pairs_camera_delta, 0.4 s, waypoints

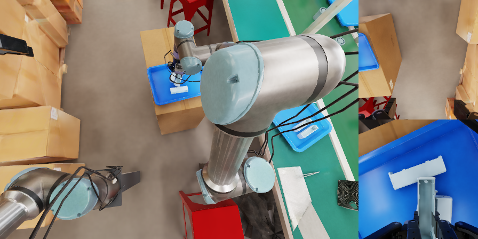R 1 -257 877, -6 27 96, -99 -17 -1, 23. L -413 -165 378, -10 -22 97, -99 6 -8, 88. Camera 764, 6 -28 -96

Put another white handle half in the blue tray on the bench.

R: position x=+2 y=-13 z=-36 rotation rx=-0.3 ry=-0.5 rz=-0.1 grip=-23
